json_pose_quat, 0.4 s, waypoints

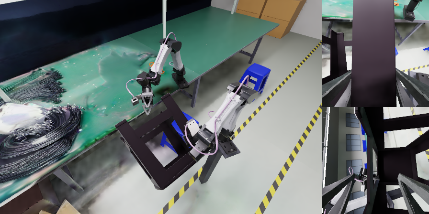R 381 52 186, 26 93 -27, -3 -27 -96, 90. L 199 251 118, 7 -78 -63, -97 -20 14, 71. Camera 520 689 895, -23 -65 -73, -94 34 -1
{"right": {"position": [0.381, 0.052, 0.186], "rotation": [0.598, -0.791, 0.090, -0.093], "gripper": 0.090}, "left": {"position": [0.199, 0.251, 0.118], "rotation": [0.320, 0.716, -0.547, 0.291], "gripper": 0.071}}

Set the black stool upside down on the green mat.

{"right": {"position": [0.374, 0.060, 0.195], "rotation": [0.584, -0.800, 0.076, -0.111]}, "left": {"position": [0.189, 0.261, 0.116], "rotation": [0.291, 0.724, -0.570, 0.257], "gripper": 0.031}}
